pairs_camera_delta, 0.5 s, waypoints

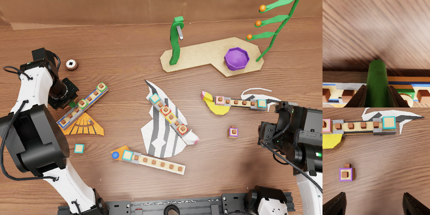R 333 70 733, 6 -15 99, 99 12 -5, 58. L -336 -20 883, 0 32 95, 68 -69 24, 22. Camera 888, 0 -34 -94

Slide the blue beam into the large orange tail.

R: position x=+0 y=+0 z=-1 rotation rx=+0.2 ry=+0.0 rz=-0.1 grip=-1 | L: position x=+2 y=+8 z=+11 rotation rx=-2.0 ry=+0.6 rz=-0.1 grip=+26
